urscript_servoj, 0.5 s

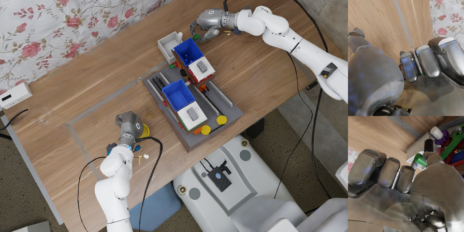R joints -13 -37 -40 -68 -29 4 33, 715 -164 132, 3 26 -97, -100 7 -1, 15, tips -57 -149 234, -56 -173 235, -29 -143 139, -8 -143 134, 11 -149 126. L joints 35 67 26 -102 92 -41 6, 575 300 128, 61 38 -70, 54 -84 2, 88, tips -77 118 220, -79 224 220, -33 153 124, -12 156 120, 8 161 112. Camera 275 271 1205, 20 -14 -97, -58 -81 0
servoj([-0.2303, -0.6391, -0.6903, -1.1916, -0.5014, 0.0748, 0.5809]) # right
rq_move(215) # right
set_thumb([-0.057, -0.149, 0.234]) # right
set_index([-0.056, -0.173, 0.235]) # right
set_middle([-0.029, -0.143, 0.139]) # right
set_ring([-0.008, -0.143, 0.134]) # right
set_little([0.011, -0.149, 0.126]) # right
servoj([0.6084, 1.1761, 0.4528, -1.7789, 1.6006, -0.7118, 0.1125]) # left
rq_move(18) # left
set_thumb([-0.077, 0.118, 0.220]) # left
set_index([-0.079, 0.224, 0.220]) # left
set_middle([-0.033, 0.153, 0.124]) # left
set_ring([-0.012, 0.156, 0.120]) # left
set_little([0.008, 0.161, 0.112]) # left

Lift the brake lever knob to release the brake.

servoj([-0.1508, -0.5378, -0.7552, -0.9106, -0.5345, 0.1989, 0.4747]) # right
rq_move(255) # right
set_thumb([-0.058, -0.149, 0.234]) # right
rq_move(13) # left
set_thumb([-0.077, 0.119, 0.220]) # left
set_index([-0.079, 0.223, 0.220]) # left
